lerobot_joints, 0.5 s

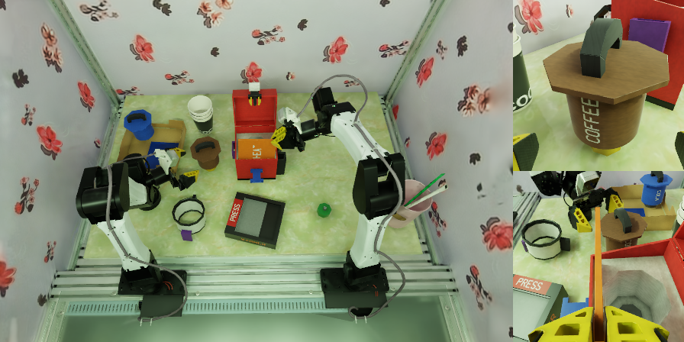R joints 11 111 95 -54 -64 -65, 379 -71 219, -4 91 -42, 100 2 -6, 5. L joints 10 111 33 55 63 20, 383 217 89, 56 -81 -18, -82 -57 1, 93. Camera -158 -15 985, 49 0 -87, -1 -100 -1
{"right_j1.pos": 11.5, "right_j2.pos": 111.4, "right_j3.pos": 94.5, "right_j4.pos": -53.7, "right_j5.pos": -63.7, "right_j6.pos": -65.1, "right_grip.pos": 5, "left_j1.pos": 9.9, "left_j2.pos": 110.5, "left_j3.pos": 33.0, "left_j4.pos": 54.6, "left_j5.pos": 63.5, "left_j6.pos": 20.4, "left_grip.pos": 100}

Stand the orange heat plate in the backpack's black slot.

{"right_j1.pos": 12.7, "right_j2.pos": 109.6, "right_j3.pos": 92.1, "right_j4.pos": -50.8, "right_j5.pos": -60.0, "right_j6.pos": -64.3, "right_grip.pos": 0, "left_j1.pos": 9.9, "left_j2.pos": 110.5, "left_j3.pos": 33.0, "left_j4.pos": 54.6, "left_j5.pos": 63.5, "left_j6.pos": 20.4, "left_grip.pos": 100}
